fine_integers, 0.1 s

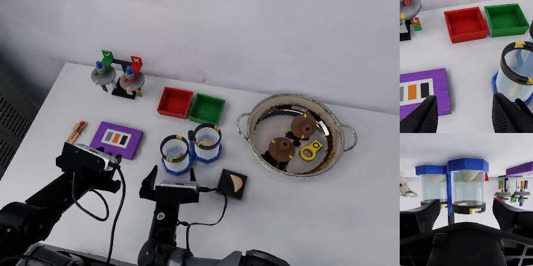R 274 112 82, 95 12 -30, -12 99 2, 88. L 240 244 199, 81 -18 -55, -22 -97 -1, 39. Camera 22 -10 796, 47 10 -88, 20 -98 0
27426,11221,8212,-1038,18759,989,8790,24018,24446,19860,26651,-3063,14346,3904

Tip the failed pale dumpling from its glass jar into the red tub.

27601,11136,7885,-1114,18723,809,8812,24147,24509,19834,26608,-3020,14433,4004
